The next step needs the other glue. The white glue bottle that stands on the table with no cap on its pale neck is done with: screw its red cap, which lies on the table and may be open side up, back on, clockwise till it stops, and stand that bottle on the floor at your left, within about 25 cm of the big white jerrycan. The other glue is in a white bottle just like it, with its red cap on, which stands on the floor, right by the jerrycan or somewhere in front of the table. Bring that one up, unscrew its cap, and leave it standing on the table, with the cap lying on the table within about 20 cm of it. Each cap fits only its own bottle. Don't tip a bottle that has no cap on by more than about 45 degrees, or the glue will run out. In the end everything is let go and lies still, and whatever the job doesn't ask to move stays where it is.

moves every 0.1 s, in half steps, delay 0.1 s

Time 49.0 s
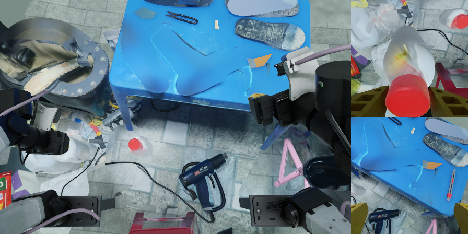C573 R553623297480573565593492537094 L406683278499600503600501503043

R568440488477540516500 L510648430488450492490
R557444490482534517500 L513638427488460492490
R544450491485528516500 L514630421486470493490
R521462494493516514500 L516620422484482492490
R501470498498506513500 L518612423484492492490
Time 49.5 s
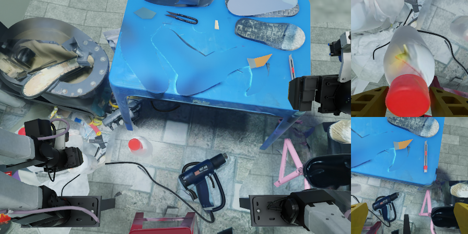C573 R571615295498584554600498508094 L405714269499600505596500529043

R488478497502500511500 L519594436485498490490
R483480496502498511500 L518582447487500491490
R482480495503496509500 L517560463490502493490
R482480495503496509500 L517542475492504494490
R482480495503496509500 L514520478493504493490
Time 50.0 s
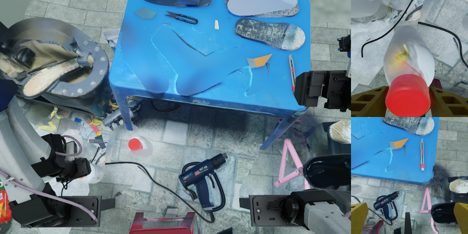C573 R573614295499585553600499504094 L405733263500600501594500533043

R482480495505496511500 L515508481494504494490
R482486498503496509500 L515502481494504494490
R488492497503496507500 L516502479494504494490
R492494497 L514500478494504494490
R497496498 L515500477494504494490
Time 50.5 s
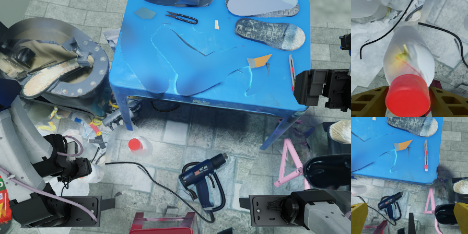C573 R571613295495584554600503505094 L405734263500600501594500534043

R499496497 L514500478493504496490
L512498482495504497490
L510498485495502497490
L509498487
L506498492
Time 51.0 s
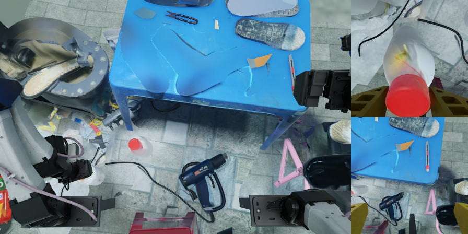C573 R571612295494584555600504505094 L405735262501600500594500533043

L504498493
L503498495
hold
hold
hold
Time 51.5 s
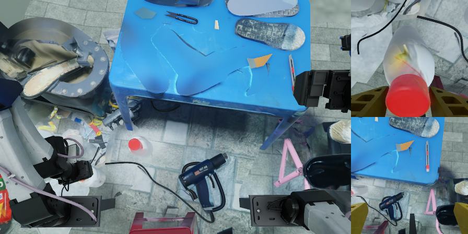C573 R571612295494584555600504505094 L406734261501600498594499533043

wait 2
L498504506
L495508511
L494512516
L493516522
L491518525
L491518525
